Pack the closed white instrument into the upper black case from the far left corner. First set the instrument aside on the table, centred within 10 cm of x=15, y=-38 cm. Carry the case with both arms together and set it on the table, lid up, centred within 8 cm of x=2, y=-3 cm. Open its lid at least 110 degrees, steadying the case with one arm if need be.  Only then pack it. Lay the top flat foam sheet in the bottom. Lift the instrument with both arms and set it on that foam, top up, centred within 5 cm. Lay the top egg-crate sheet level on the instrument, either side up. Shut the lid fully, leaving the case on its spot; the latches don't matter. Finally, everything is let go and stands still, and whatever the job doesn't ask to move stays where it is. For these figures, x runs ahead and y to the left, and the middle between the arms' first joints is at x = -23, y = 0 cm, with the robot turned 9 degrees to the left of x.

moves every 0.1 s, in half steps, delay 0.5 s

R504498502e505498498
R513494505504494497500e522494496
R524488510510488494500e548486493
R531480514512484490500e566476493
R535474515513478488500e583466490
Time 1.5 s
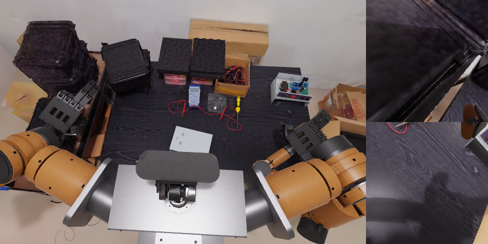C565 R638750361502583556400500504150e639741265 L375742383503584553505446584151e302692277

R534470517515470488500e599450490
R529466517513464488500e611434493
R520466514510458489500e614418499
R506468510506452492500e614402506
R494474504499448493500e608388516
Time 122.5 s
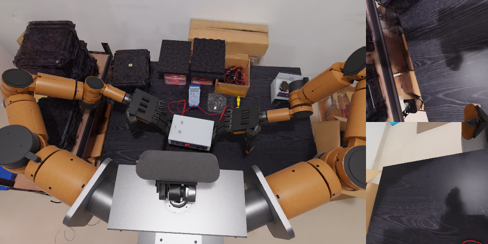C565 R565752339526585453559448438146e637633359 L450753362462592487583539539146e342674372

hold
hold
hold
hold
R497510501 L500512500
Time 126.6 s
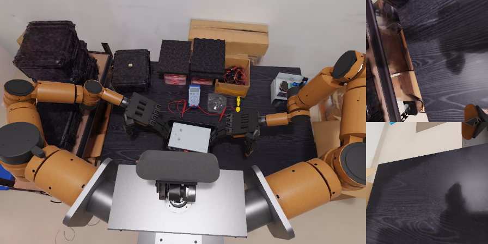C565 R567760338525585453559448438150e634641363 L445761362462591487583540539151e337685369

R502478501 L501478503
R499490502e491488495 L502490501
Re489496499 Le499510497
Le499510497
hold
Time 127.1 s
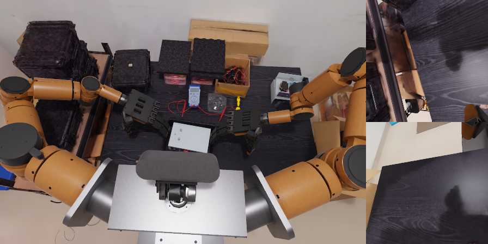C565 R567753338525585453559448438150e636635360 L445754362462591487583540538151e337681369

hold
hold
hold
hold
hold
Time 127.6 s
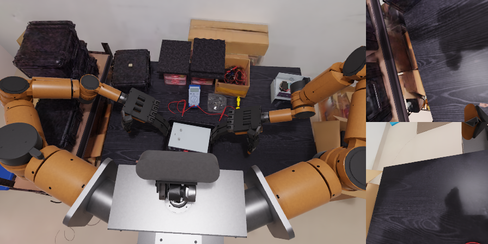C565 R567751338525585453559448438150e635632359 L445752362462592487583540539151e336681369

R498502504e502502501
R494504517504504500500e499502502
R487504534509506500500e495502502
R481506551510508498500e494502504
R474508570514512498500e491504504
R468506582518514500500e488506505
R467504593519516498500e487506507
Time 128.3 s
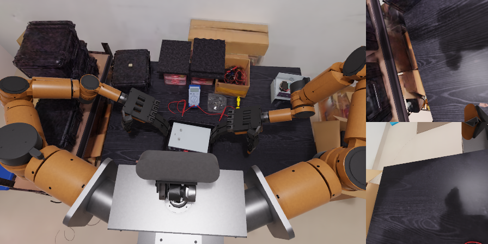C565 R567751339525585454559449437150e635633359 L445752362462592487583540539151e336681369

R466502604521518497500e486506506
R463498613523520498500e485508508
R465494619522522496500e485510508
R467488622521524495500e483508507
R469482623520526496500e480510508
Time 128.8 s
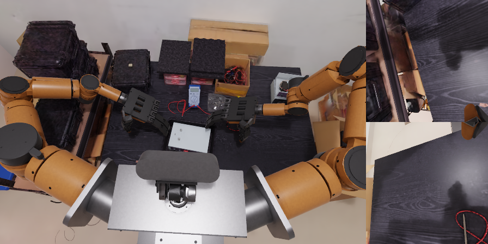C565 R560753358522591464551458425150e633634360 L445752362462592487583540539151e336681369

R473478621517526497500e480512508
R476474618515528496500e482512509
R481472614513530497500e480514508
R484472604507530499500e480514508
R488472595505528498500e480514508
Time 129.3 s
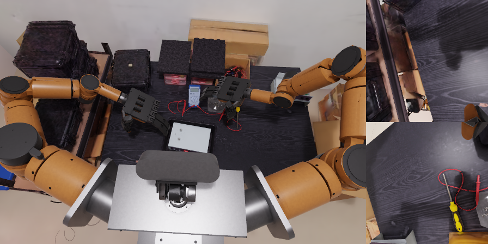C565 R551751390520596480532474409150e629636362 L445752362462592487583540539151e336681369

R491474585501528498500e480514508
R493478575497528501500e480516508
R493480563495526502500e481516506
R494482553492524503500e483516507
R492484543488524505500e484516505
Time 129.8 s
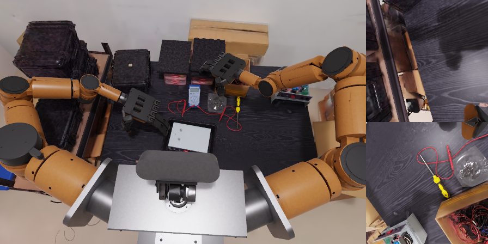C565 R547744422518597486505485401150e624639364 L445752362462592487583540539151e336681369

R491488536487520507500e484516505
R486492527487518509500e484514505
R487494521485516508500e485514504
R486496515484514510500e487514504
R485496512486512511500e489514504
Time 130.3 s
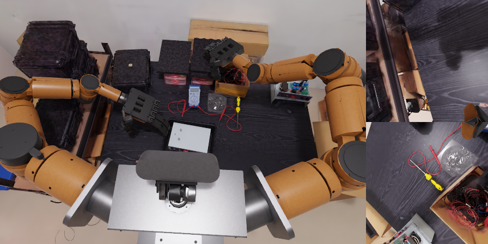C565 R546738440514597478480481404150e619643366 L445752362462592487583540539151e336681369

R485496508487510512500e490512502
R484498505487508512500e492510503
R487498504488506510500e492510503
R487498503491504509500e493508501
R490498502493504505500e495506502
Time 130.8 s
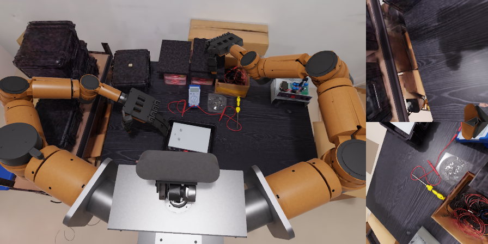C565 R543736446503593464468466412150e615647367 L445752362462592487583540539151e336681369

R493500501496502504500e496506500
R492500498e500502500
Re500502500
hold
hold
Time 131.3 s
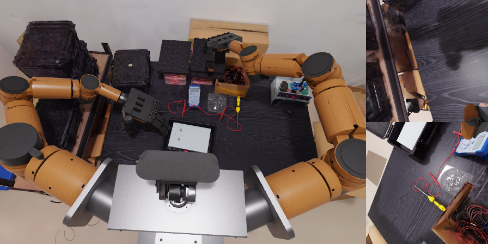C565 R540736448492589455466455418150e613649368 L445752362462592487583540539151e336681369

hold
hold
R500502500499502502485
R500504500499502502485
R504514497
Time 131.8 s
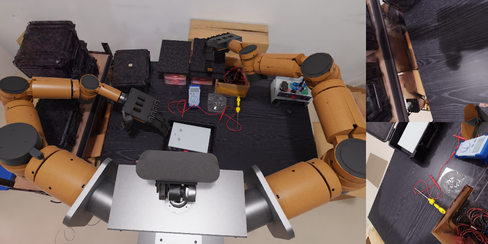C565 R539735448491588454466453418150e613650368 L445752362462592487583540539151e336681369

R506524496
R507528495e499508502
R506522496e496502500
R504516496
R500516491
R500510482
R499504475
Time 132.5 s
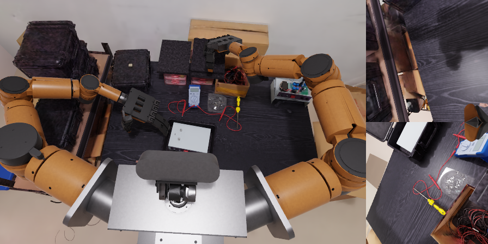C565 R540739447489588453466452419136e614652368 L445752362462592487583540539151e336681369

R498500472
R497500479
R497500479
R497500474
R498500472
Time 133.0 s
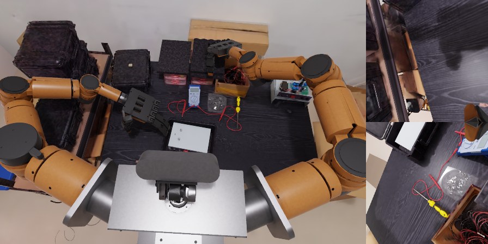C565 R540743444490588453466453419136e615652368 L445752362462592487583540539151e336681369

R498500477
R498500477
R497500474
R496500473
R497500479
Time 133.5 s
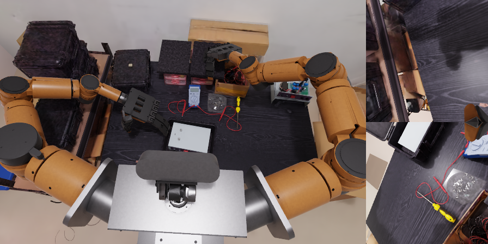C565 R540743437490588453466453419136e617650368 L445752362462592487583540539151e336681369

R498500477
R497500474
R497500471
R498500477
R499492479500500500494
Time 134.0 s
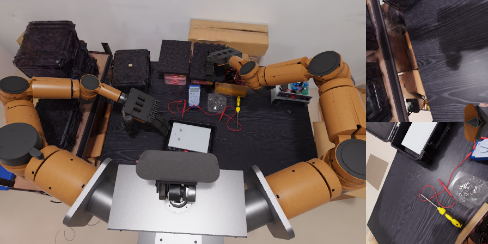C565 R539743431490588453466453419136e618648367 L445752362462592487583540539151e336681369

R497484479500500500494
R496484482
R497480492500500500489
R499474497500500500489
R500470500
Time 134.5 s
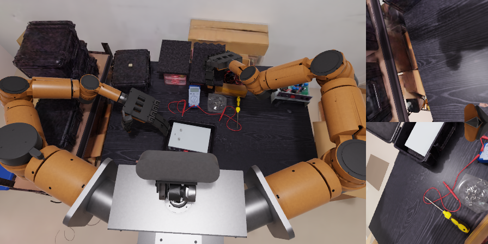C565 R538743424490588453466453419133e619646367 L445752362462592487583540539151e336681369

R500476500
R500476500500500500488
R500472500500500500488
R498470499
R498476499
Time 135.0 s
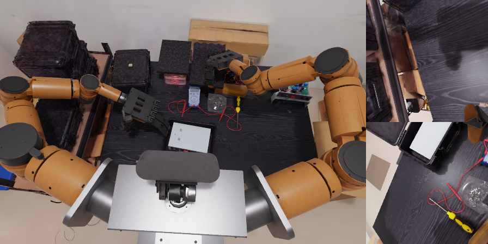C565 R538737421490588453466453419118e620641365 L445752362462592487583540539151e336681369

R500488500
hold
hold
hold
R498500499499502502500e498500499
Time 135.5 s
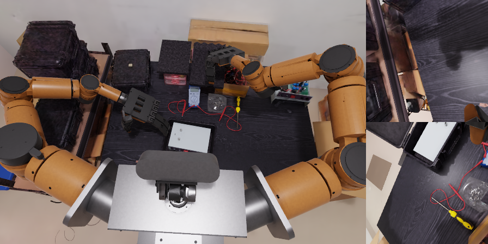C565 R538730421490588453466453419106e620637364 L445752362462592487583540539151e336681369

R498500495493510505500e495494497
R497498487488520510500e492488494
R496496485484528514500e487484491
R500496482480536517500e484478487
R503496481480542517500e480476486
R508498479478546516500e479474483
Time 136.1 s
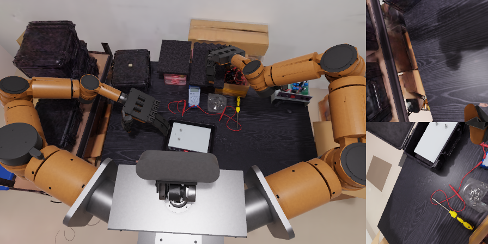C565 R538729421488587452465451420106e620635363 L445752362462592487583540539151e336681369

R513498478478550518500e479472480
R520500479480552517500e479470478
R529502479482554513500e478472478
R531502478484552510500e479474478
R533502479485548508500e481476479
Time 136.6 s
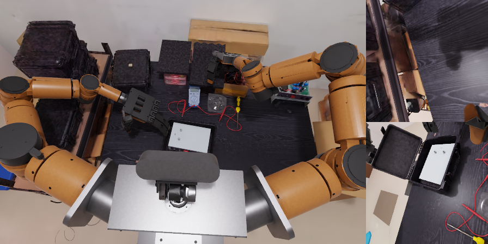C565 R539729416459574447451433444106e616630360 L445752362462592487583540539151e336681369

R534502481487544507500e483478480
R530502484491536504500e487482482
R524502488495526502500e491488487
R514500494497516501500e495492493
R505500498e499496497
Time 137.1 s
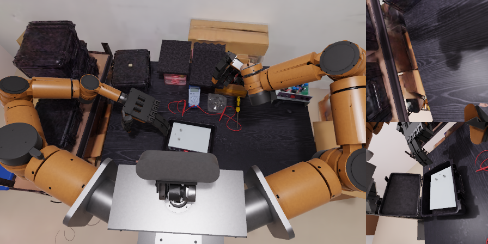C565 R546729410427558464443419486106e611623355 L445752362462592487583540539151e336681369

hold
hold
hold
hold
R498506499499504502500e497502501
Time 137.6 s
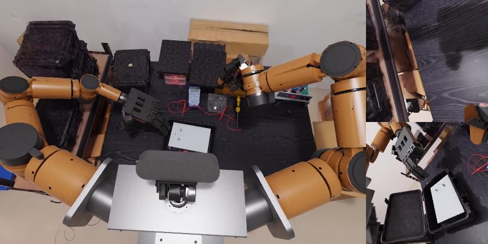C565 R552730407418554480444417505106e608620351 L445752362462592487583540539151e336681369

R494522499495514509500e486508502
R491540500493528514500e471514503
R490554502491540518500e458522503
R489564504489548521500e451528504
R493566510491556522500e445534502
R496562516495560524500e445536499
R497556519497558523500e448536496
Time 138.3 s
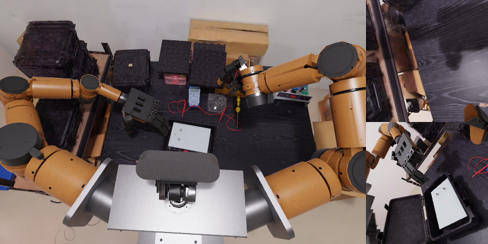C565 R551733407414549487449415512106e606621351 L445752362462592487583540539151e336681369

R501548521501554521500e451534495
R502538519502546519500e459530493
R503528513502534514500e470522494
R503516508501520507500e482514495
R501506503499506502500e494504499
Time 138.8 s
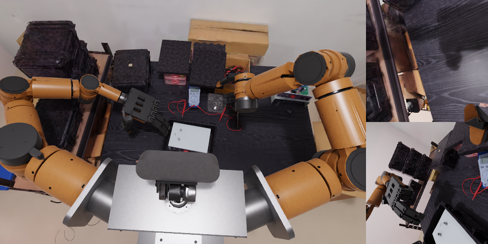C565 R549749410410529531483408536106e593629352 L445752362462592487583540539151e336681369

hold
hold
hold
hold
R500500500500500500478
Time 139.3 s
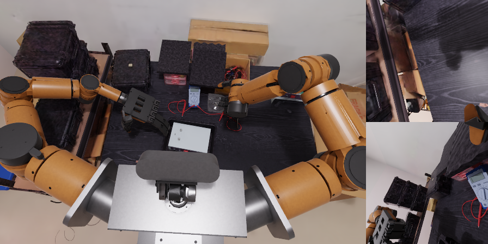C565 R549757414421518559507407537106e584635351 L445752362462592487583540539151e336681369

R500500500500500500478
hold
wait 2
R492500507500502500486
R483500516500504500486
R479500519
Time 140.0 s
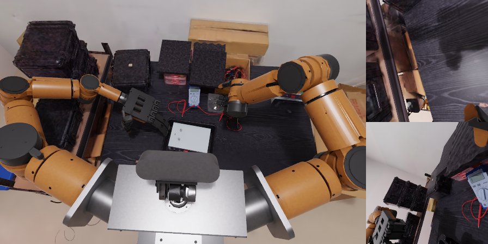C565 R549757414421518559507407537084e584635351 L445752362462592487583540539151e336681369

R486500511
R487500513
R484500519
R483502521500502500500
R484502519
R484502519
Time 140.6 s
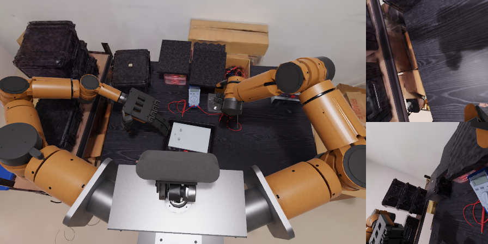C565 R546757417423518561508407537070e584638352 L445752362462592487583540539151e336681369

R485500521
R485500521
R484502519
R484502519
R483500521
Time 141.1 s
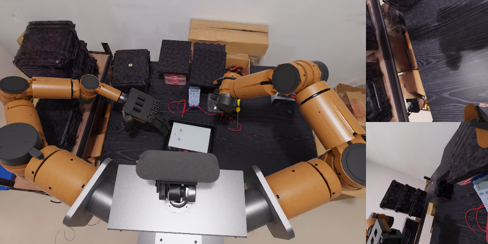C565 R542757422423518561508407537070e583642354 L445752362462592487583540539151e336681369

R482500522
R488502514
R496500503500500500474
R500498500500500500474
R500496500500500500478e510498507
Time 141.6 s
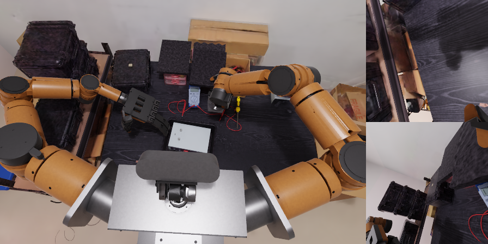C565 R538757428423518561508407537070e582647355 L445752362462592487583540539151e336681369

R500496500500500500478e510498507
R500498500499500502480
R500496500500500500482
R500494500
R498494499
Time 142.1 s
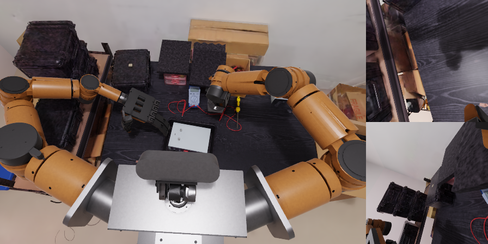C565 R536756430423518561508407537033e581650356 L445752362462592487583540539151e336681369

R500496500
R500496500
R499486497
R498476495
R498472495
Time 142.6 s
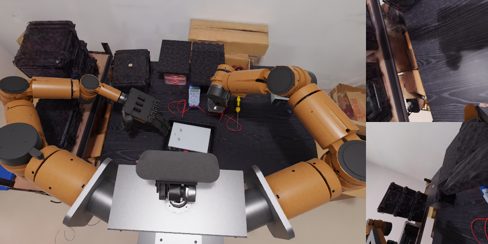C565 R536755430423518561508407537000e582649356 L445752362462592487583540539151e336681369

R499478497
R499478497
R498474495
R498470495
R500472496
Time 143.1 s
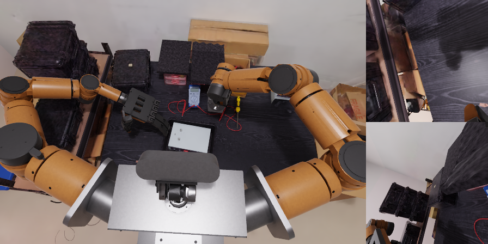C565 R536751429423518561508407537000e583647356 L445752362462592487583540539151e336681369

R498472495
R499482497
R500494500
hold
hold
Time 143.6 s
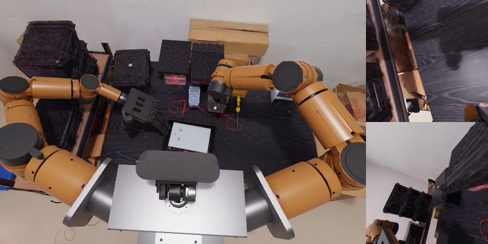C565 R536745428423518561508407537000e584642354 L445752362462592487583540539151e336681369

hold
R499490493508500502500 L497496501501500503500
R498480486515498501500 L495494502500502504500
R499476484516496499500 L496492504503502504500
R499480484513496500500 L496492504503500504500
R500482482513494500500 L496492503500502504500
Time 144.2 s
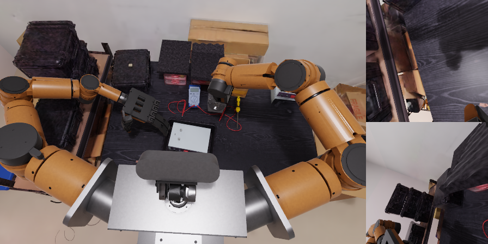C565 R536742428423518561508407537000e584639353 L445752362462592487583540539151e336680369

R498480481514492498500 L496492503
R499480479514492498500 L498492504503500504500e502500501
R499480479514492498500 L496492503
R500484482510494498500e490482475 L498494504501502503500
R499492479504490497500e504484488 L496494503500502504500
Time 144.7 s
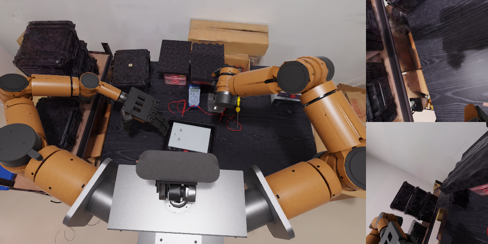C565 R535737424422509562509404525000e582631347 L444751363458590488582543538151e337678370

R497496474502484496500 L496492503
R500496473503482495500 L496492503503502504500
R502496474501482494500 L496492503
R501498476500482496500e516484499 L496490503502502505500
R499498475500482496500e520484501 L495488502501502507500
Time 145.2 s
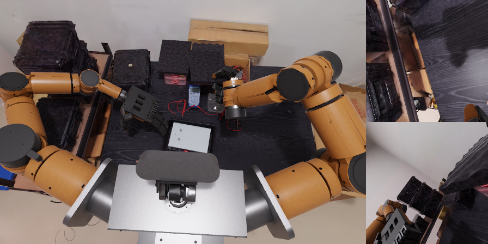C565 R535733419418503557507401515000e578625339 L443749363455589489581546538151e338676370

R501498471498482495500 L496488504504502506500e505494503
R500498478498484495500 L496490504e504500502
R500498478500484496500 L496492504503502504500
R501498476500482496500 L494490504502502505500
R502498474499482493500 L494488504502502505500
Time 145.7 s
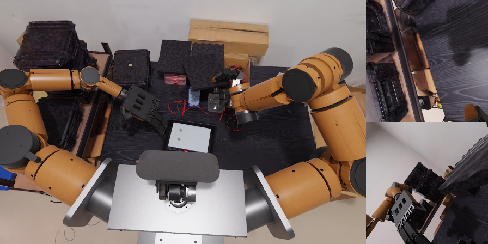C565 R535732411410507542500401515000e580621336 L442746363451587490579549537151e340673371

R500498478500486496500 L496490503502502505500
R500498478500484496500 L496490503502502505500
R502500474499482493500e515488501 L496488504502502505500
R500498473498482495500e519488503 L496488504502502505500
R500498478499484497500 L496490504e505500503
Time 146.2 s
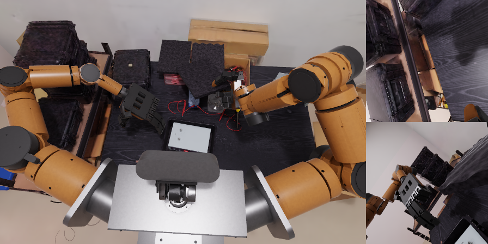C565 R534732404404512526492402515000e582617333 L440744364447584492577552537151e341670372

R501498480500484496500 L496492503503502504500e504502502
R499500475501482494500 L495494502
R500498473500482496500 L496492503503502504500
R503498477498484495500e517490502 L496492503
R499500479498486495500e521492508 L496492503500502504500
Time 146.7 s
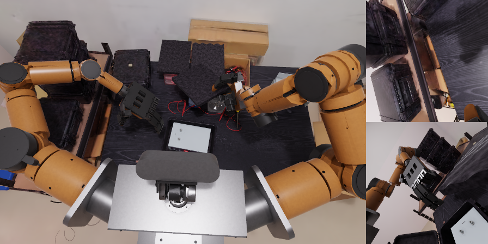C565 R534732398402516510485402514000e584614332 L439741365443582494575555536151e343666373

R497500474500484496500 L496492503
R498500472500484496500 L498492504503502504500
R499502475498484495500e510494498 L497494501
R497502474498484495500e512494504 L497492501501500503500
R497502474500484496500 L496492503500500504500
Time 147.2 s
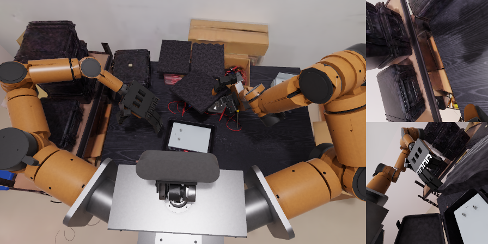C565 R534732391402521494478403512000e586612330 L437739366440580496574557536151e344665374

R497502474500484496500 L496494503502502505500
R497504474499484493500 L496494503
R498502481500490496500 L499494502
R496502482499492497500
R497506476498486495500
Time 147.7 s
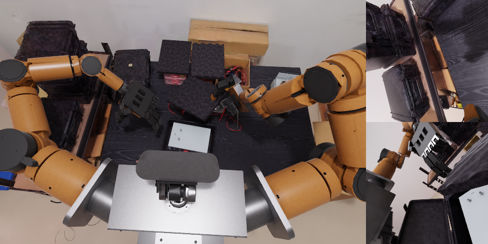C565 R533732384406526479472404509000e587610329 L436737366437578497572559536151e346663374

R495506475500486496500e504498502
R496504473501486494500e505498503
R496504478498488495500
R493504479498490495500
R495506475500488496500
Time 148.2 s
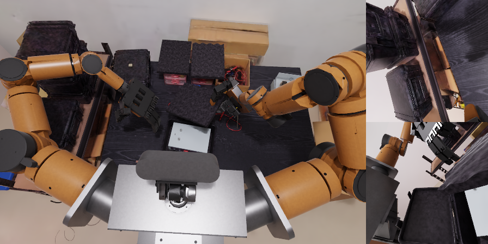C565 R533733378410530467466406506000e587609327 L436736366436577498571561535151e347662374

R494506472500486496500
R497506474499484493500 Le502512501
R495504479498488495500e505500507 Le502512501
R496504482500490496500e506500510
R495504479500490496500
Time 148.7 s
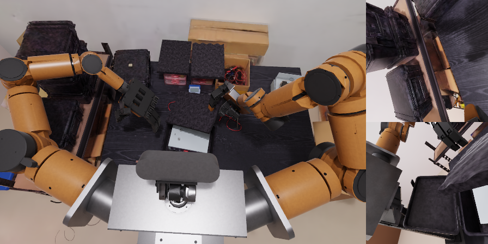C565 R531734371417534456461408502000e587609327 L436736366436577498571561535151e347662374

R496504480500490496500
R496504482499492497500
R496504485499492497500
R497504487499494497500
R497504487499494497500
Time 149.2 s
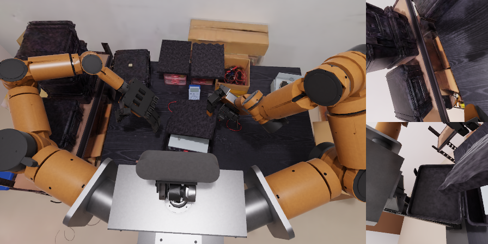C565 R530736365425539446456410497000e586609326 L436736366436577498571561535151e347663374

R497502487499494497500
R499500493
R498502495500498500500
R497502492501496498500
R500502491501496498500e508502511
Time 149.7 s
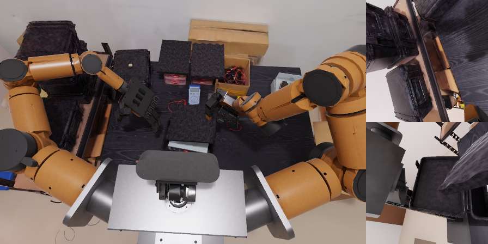C565 R530737361430540441454411494000e586609326 L436736366436577498571561535151e347663374

R497502492499496497500e509502513
R499502493
R496500494500498500500
R498502495
R500502496500496500500
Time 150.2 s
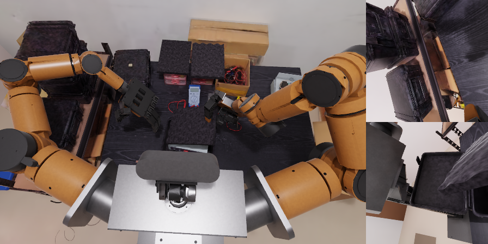C565 R529737358433542438453412492000e585609326 L436736366436577498571561535151e347663374

R500500496
R499500497501498498500
R500502496
R498502495498498499500e506502510
R500502496e507502513
